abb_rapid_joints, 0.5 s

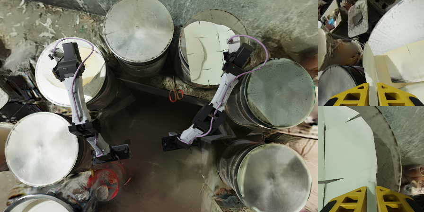R joints -40 114 96 -27 -5 -40, 427 -544 978, 60 -39 -70, -11 -91 41, 9. L joints 1 122 132 -86 -45 -17, 436 322 1068, 17 71 -69, 46 -67 -58, 7. Camera 132 -79 2111, 7 -3 -100, -17 -98 2
T_ROB_R: MoveAbsJ [-40.4,114.2,95.7,-26.5,-5.4,-40.1], vmax, fine, tool0;
T_ROB_R: g_MoveTo 8.6;
T_ROB_L: MoveAbsJ [0.6,121.7,132.1,-85.7,-44.9,-17.3], vmax, fine, tool0;
T_ROB_L: g_MoveTo 7.5;

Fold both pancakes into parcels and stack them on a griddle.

T_ROB_R: MoveAbsJ [-37.9,109.0,88.2,-19.1,-11.0,-40.3], vmax, fine, tool0;
T_ROB_R: g_MoveTo 0.0;
T_ROB_L: MoveAbsJ [-1.4,113.8,105.1,-58.1,-45.5,-19.0], vmax, fine, tool0;
T_ROB_L: g_MoveTo 0.0;
